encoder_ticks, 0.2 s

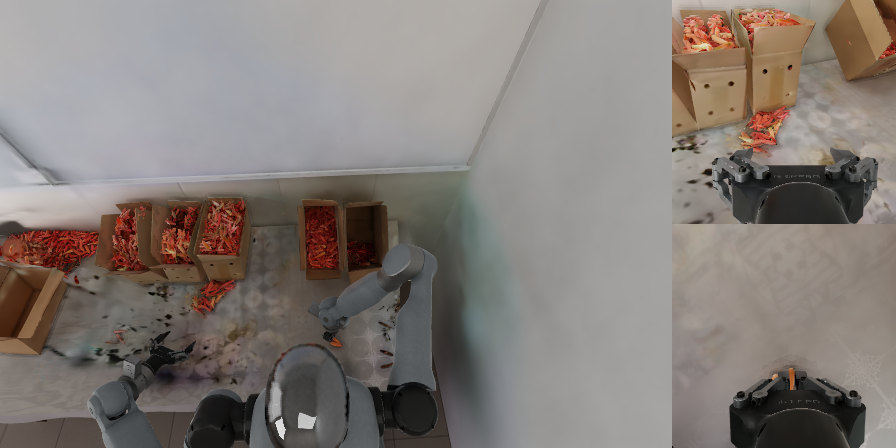R joints -148 -82 67 106 130 -29 27, 320 -54 14, 1 0 -100, 82 -57 1, 7. L joints 110 -68 -91 -113 -14 28 69, 302 467 192, 76 -31 -57, -38 -93 0, 102. Camera -84 -37 1446, 55 -4 -83, -6 -100 1
365,1115,2812,3252,3530,1716,2358,7,3303,1278,1008,758,1894,2370,2835,102

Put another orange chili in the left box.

366,1115,2813,3253,3529,1715,2357,5,3303,1278,1008,758,1894,2370,2835,102
